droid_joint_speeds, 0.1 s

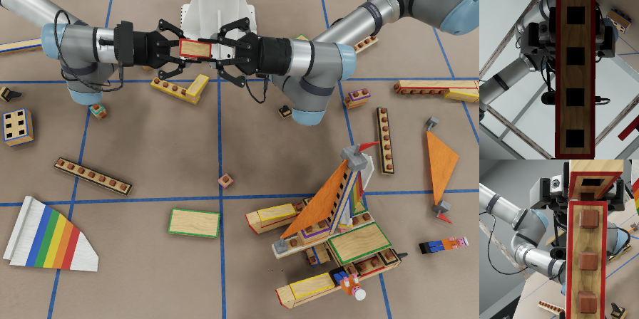R joints 26 -69 87 21 112 52, 313 -57 241, -3 99 -16, 79 -8 -61, 32. L joints -30 -132 -70 -216 -105 -243, 398 -36 341, 3 -99 15, 77 -8 -63, 32. Camera 851 -9 816, -41 6 -91, 5 100 5

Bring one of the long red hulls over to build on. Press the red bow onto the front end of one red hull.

[0.00, 0.00, 0.00, 0.00, 0.00, 0.00, 1.00, 0.02, 0.00, 0.01, -0.01, 0.01, 0.02, 0.99]
